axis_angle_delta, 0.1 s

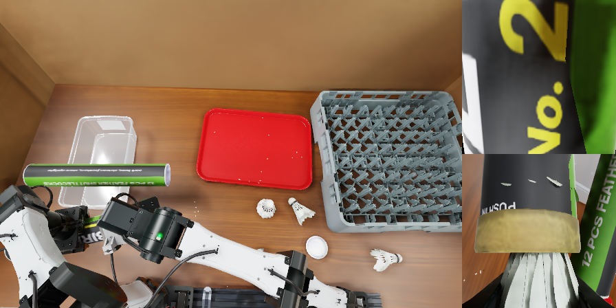R 199 265 217, 33 39 -86, 83 31 46, 41. L 162 448 134, 0 -7 -100, 98 19 -1, 68. Camera 75 54 891, 41 0 -91, 3 -100 1

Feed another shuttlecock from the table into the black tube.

right position: 0.0 0.4 -2.3; rotation: -0.83 0.41 -0.38 2.5; gripper: 3.7
left position: 0.0 0.0 0.0; gripper: 2.7
